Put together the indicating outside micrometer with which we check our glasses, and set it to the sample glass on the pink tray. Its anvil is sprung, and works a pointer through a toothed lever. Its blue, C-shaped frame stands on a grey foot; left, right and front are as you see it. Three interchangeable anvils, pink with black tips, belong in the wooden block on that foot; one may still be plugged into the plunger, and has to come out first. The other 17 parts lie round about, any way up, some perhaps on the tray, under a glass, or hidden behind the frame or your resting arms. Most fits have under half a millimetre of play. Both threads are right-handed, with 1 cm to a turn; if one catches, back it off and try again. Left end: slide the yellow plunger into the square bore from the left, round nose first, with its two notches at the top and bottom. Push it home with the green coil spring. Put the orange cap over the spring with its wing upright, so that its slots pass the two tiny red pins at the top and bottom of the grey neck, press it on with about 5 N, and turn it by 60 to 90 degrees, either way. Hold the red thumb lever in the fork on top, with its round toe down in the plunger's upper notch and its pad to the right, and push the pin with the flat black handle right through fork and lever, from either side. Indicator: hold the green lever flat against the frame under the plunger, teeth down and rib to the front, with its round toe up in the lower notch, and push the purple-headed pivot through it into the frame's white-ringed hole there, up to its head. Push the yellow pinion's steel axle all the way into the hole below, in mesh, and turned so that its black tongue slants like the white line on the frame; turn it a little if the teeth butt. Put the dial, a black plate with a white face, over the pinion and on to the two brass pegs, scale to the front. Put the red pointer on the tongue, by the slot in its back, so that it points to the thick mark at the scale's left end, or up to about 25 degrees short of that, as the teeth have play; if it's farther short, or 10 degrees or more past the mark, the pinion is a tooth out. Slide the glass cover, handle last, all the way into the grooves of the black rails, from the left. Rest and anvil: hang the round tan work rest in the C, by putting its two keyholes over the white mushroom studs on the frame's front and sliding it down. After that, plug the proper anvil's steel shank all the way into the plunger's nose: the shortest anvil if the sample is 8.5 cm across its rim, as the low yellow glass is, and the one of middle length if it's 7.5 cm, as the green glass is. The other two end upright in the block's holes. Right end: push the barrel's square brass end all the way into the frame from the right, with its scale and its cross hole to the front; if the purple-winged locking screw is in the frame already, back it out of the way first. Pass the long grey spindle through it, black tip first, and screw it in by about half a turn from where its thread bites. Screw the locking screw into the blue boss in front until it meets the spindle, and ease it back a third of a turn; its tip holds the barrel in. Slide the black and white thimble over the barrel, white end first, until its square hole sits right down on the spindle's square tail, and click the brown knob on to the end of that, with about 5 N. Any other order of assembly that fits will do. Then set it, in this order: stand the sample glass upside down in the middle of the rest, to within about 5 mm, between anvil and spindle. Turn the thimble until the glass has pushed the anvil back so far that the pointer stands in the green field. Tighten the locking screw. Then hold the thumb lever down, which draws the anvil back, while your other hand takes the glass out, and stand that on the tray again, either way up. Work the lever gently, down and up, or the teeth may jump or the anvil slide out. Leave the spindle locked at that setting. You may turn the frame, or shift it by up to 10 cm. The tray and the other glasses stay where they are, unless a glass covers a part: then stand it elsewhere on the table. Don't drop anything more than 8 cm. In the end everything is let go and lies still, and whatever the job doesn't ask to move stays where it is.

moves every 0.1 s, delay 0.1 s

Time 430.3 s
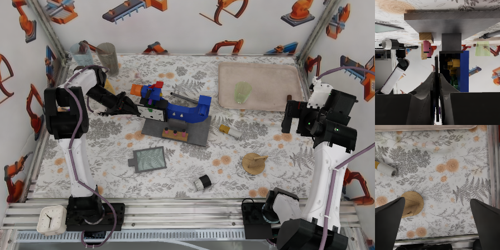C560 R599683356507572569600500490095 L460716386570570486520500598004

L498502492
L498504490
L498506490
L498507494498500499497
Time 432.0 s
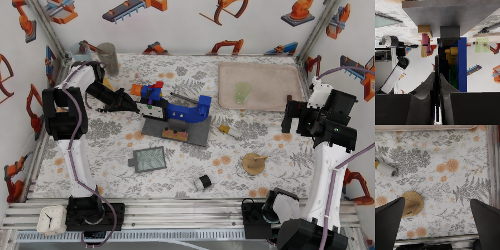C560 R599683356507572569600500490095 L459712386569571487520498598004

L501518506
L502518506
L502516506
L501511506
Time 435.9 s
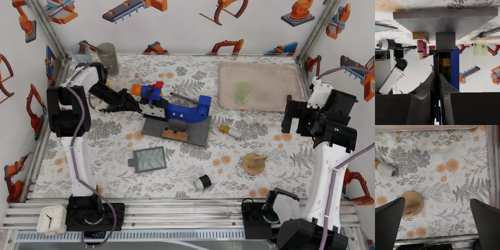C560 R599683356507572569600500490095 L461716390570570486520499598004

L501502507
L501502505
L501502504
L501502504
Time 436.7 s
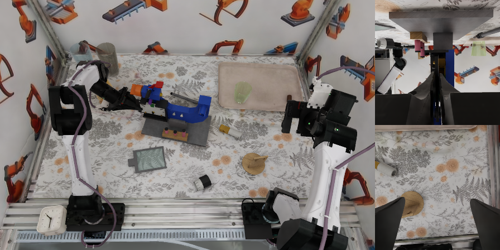C560 R599683356507572569600500490095 L461716391570570485520500598004

L500502503
L500502503
L500502502
L500502502
L500502502
L501502502
L500502502
L500501501
L500500499500500500497
L500500499500500500514
L500501500500500500511
L500500500500500500509
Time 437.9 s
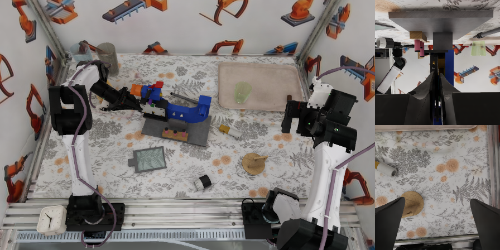C560 R599683356507572569600500490095 L461716391570569485520501598010

L500498499
L499497499
L500497499
L500497499
L500497499
L500497499
L500497499
L500497499
L500497499
L500497499
L500497499
L500498499
L498497498
L496496497499501501500
L491495497
L487494497
L479492497498502501500
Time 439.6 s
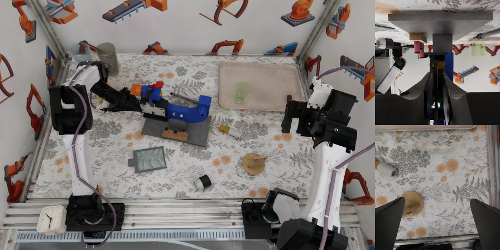C560 R599683356507572569600500490095 L461717391571569485520501598014

L474491497498503501500
L472494501499502500500
L475502501498501501500
L480510498501503502500
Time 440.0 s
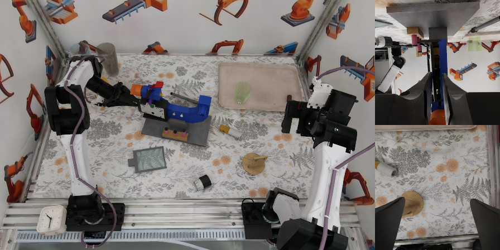C560 R599683356507572569600500490095 L456712394571570489519497598014

L484513495505505504500
L484510491509506505540
L482508489513506506540
L480501490517506507530
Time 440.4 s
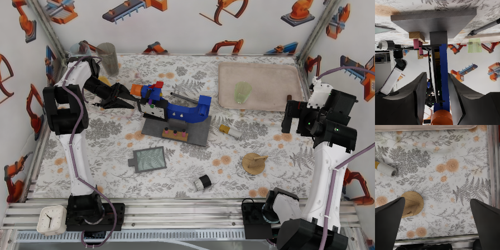C560 R599683356507572569600500490095 L454715393570571489521495598053

L479493494521506507507
L479493496523506508505
L479497496522506508500
L478502498521506509500
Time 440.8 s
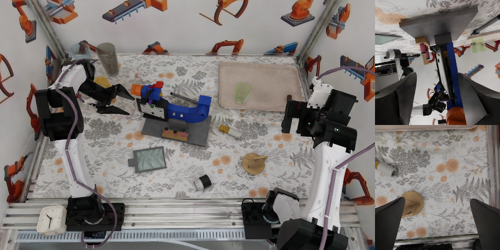C560 R599683356507572569600500490095 L451712390567574497524482595060

L477504501521505509500
L477505504521505510500
L477505506521505510500
L476505509522506511500
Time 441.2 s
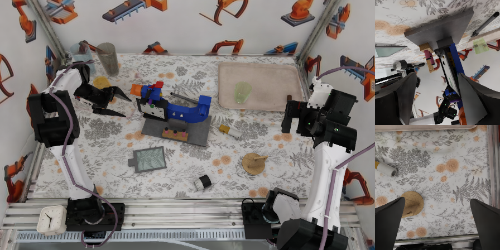C560 R599683356507572569600500490095 L447713389563577507527470591060

L475506511522506511500
L473507512522505512500
L473507513522505512500
L472506514521505513500
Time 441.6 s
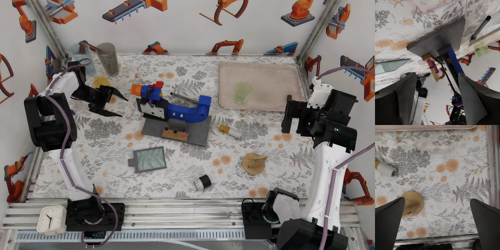C560 R599683356507572569600500490095 L443714391559579517532458585060

L472504516522505513500
L471503517522505514500
L471503516521504514500
L470502517521504515500
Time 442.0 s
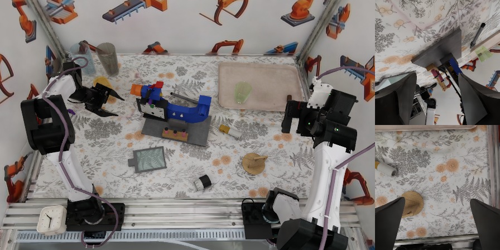C560 R599683356507572569600500490095 L439716394554580526538449577060

L469501517521504515500
L469500517522504516500
L468499517522503516500
L468498518522503517500
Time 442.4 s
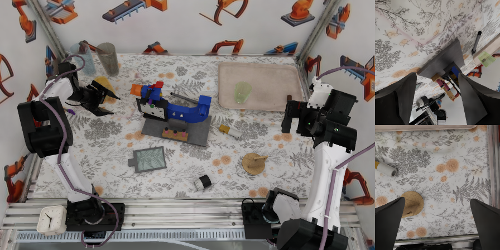C560 R599683356507572569600500490095 L434717396548580536544442569060

L467496519522503517500
L466495520521502518500
L465494519521502518500
L465493519521502518500
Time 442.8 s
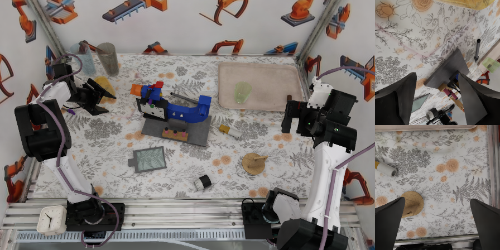C560 R599683356507572569600500490095 L429718399542578546550438560060

L465492519521502519500
L464491519521501519500
L464489519521501520500
L463487518521500520500
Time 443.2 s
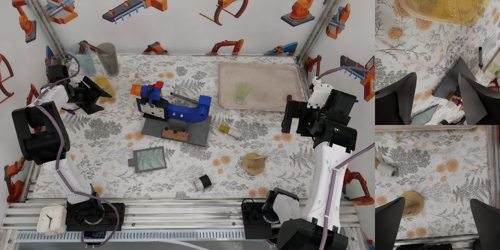C560 R599683356507572569600500490095 L424718401535576556557436552060

L462485518521500521500
L462484518521500521500
L461483519521500521500
L461482518521499522500
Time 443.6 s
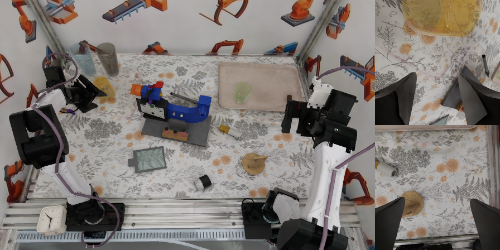C560 R599683356507572569600500490095 L418716404527571565564436543060

L461480517521498522500
L461478516521498522500
L460475516521498523500
L459474516520497523500
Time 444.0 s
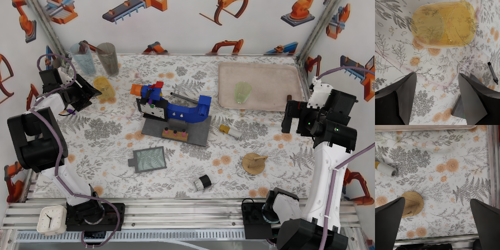C560 R599683356507572569600500490095 L413715405519566573571439536060

L460474514520497523500
L460472513520496523500
L460471512520496524500
L459469512520495524500
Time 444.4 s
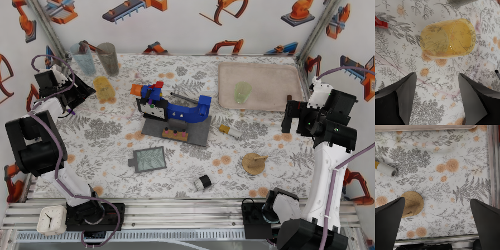C560 R599683356507572569600500490095 L407712406511559580577444530060

L458468513521495525500
L456471514522495525500
L454474515523494526500
L456488515520494523500
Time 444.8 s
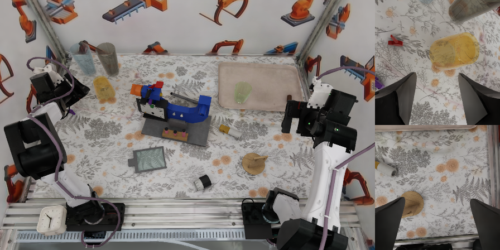C560 R599683356507572569600500490095 L401710408503550587584451525060

L459501515517495521500
L466503513513495517500
L471513508509495513500
L474512505507496512500
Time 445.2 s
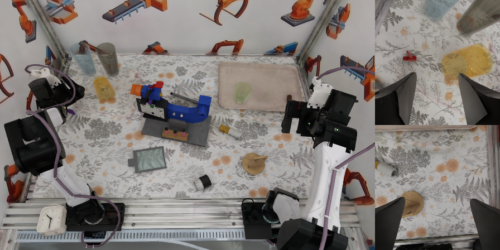C560 R599683356507572569600500490095 L395712410497541591588457522060

L474512504506496511500
L475513503505496510500
L478510503505496510500
L480507503505496510500
